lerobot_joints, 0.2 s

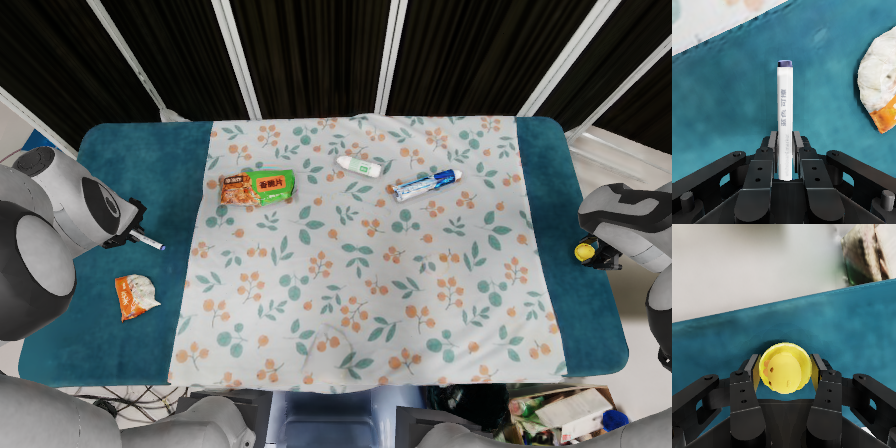R joints -30 31 -5 -119 2 149 12, 479 -585 30, -2 -1 -100, -100 5 2, 44. L joints 15 18 17 -139 -10 156 105, 406 523 52, -1 1 -100, -94 33 1, 13. Camera 154 2 881, 37 4 -93, 10 -99 0
{"right_j1.pos": -29.8, "right_j2.pos": 30.9, "right_j3.pos": -4.5, "right_j4.pos": -118.5, "right_j5.pos": 2.4, "right_j6.pos": 148.7, "right_j7.pos": 12.2, "right_grip.pos": 52, "left_j1.pos": 14.8, "left_j2.pos": 17.6, "left_j3.pos": 17.2, "left_j4.pos": -139.2, "left_j5.pos": -10.4, "left_j6.pos": 155.7, "left_j7.pos": 104.8, "left_grip.pos": 15}

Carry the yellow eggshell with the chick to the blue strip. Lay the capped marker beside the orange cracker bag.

{"right_j1.pos": -30.4, "right_j2.pos": 32.8, "right_j3.pos": -3.5, "right_j4.pos": -117.3, "right_j5.pos": 3.1, "right_j6.pos": 149.9, "right_j7.pos": 11.2, "right_grip.pos": 5, "left_j1.pos": 16.9, "left_j2.pos": 22.0, "left_j3.pos": 14.3, "left_j4.pos": -137.8, "left_j5.pos": -14.0, "left_j6.pos": 158.5, "left_j7.pos": 108.1, "left_grip.pos": 0}
